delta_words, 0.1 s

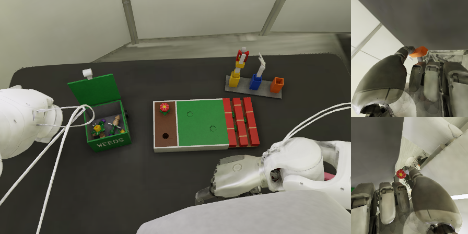R 85 631 77, -32 83 -47, 82 -1 -57, 22, tips -48 -76 196, -46 -107 197, -28 -73 100, -8 -77 94, 10 -85 84. L -420 646 351, -8 90 42, -97 1 -23, 16, tips -46 80 192, -46 105 190, -28 77 99, -7 79 94, 11 86 83. Camera 766, 0 89 45, 100 0 0

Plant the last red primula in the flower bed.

R up 3 away 1 tipaway 0 close 21t500501500i500501500l500500500 L right 0 tipaway 0 close 16t500500500i500500500
